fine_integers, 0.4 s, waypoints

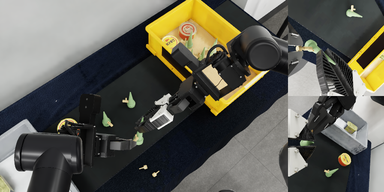R 456 11 211, 28 68 -67, 53 -70 -48, 13. L 437 68 204, -11 -61 -78, -74 -47 47, 12. Camera 172 233 1117, 35 -29 -89, -64 -77 0
45575,1099,21053,-23335,-5502,-6202,1277,43737,6768,20442,22493,-10595,2204,1153

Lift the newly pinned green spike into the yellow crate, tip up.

45608,1084,21061,-23337,-5492,-6216,0,43902,6092,20015,22503,-10605,2198,0
